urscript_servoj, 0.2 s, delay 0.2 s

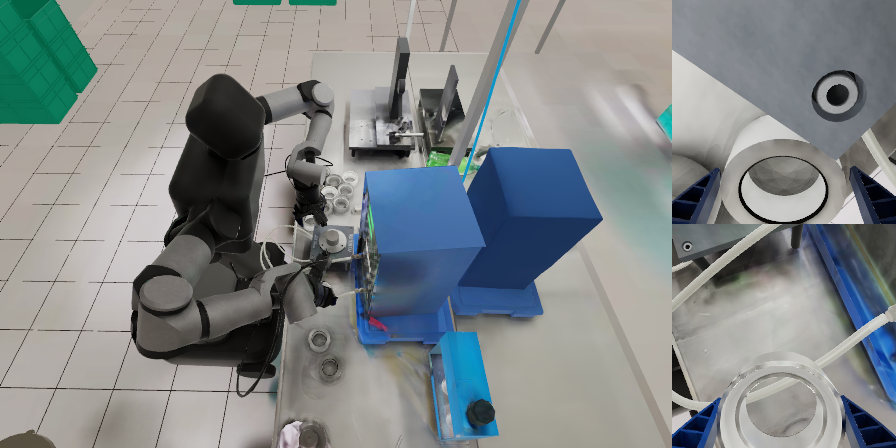R joints -39 -119 49 -133 59 -41 42, 264 -259 188, 15 41 -90, 93 -37 -1, 68. L joints -80 54 -95 -134 -116 -72 -138, 205 118 34, 0 0 -100, -82 -57 0, 76. Camera 320 -664 1143, -1 57 -82, 100 2 0
servoj([-0.6891, -2.0713, 0.8525, -2.3292, 1.0300, -0.7162, 0.7357]) # right
rq_move(84) # right
servoj([-1.3891, 0.9338, -1.6606, -2.3367, -2.0190, -1.2551, -2.4092]) # left
rq_move(65) # left

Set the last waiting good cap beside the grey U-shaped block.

servoj([-0.8669, -1.5843, 0.6953, -2.4246, 1.4057, -1.0260, 1.2200]) # right
rq_move(186) # right
servoj([-1.4527, 1.0382, -1.6010, -2.4102, -1.9047, -1.2814, -2.3770]) # left
rq_move(66) # left
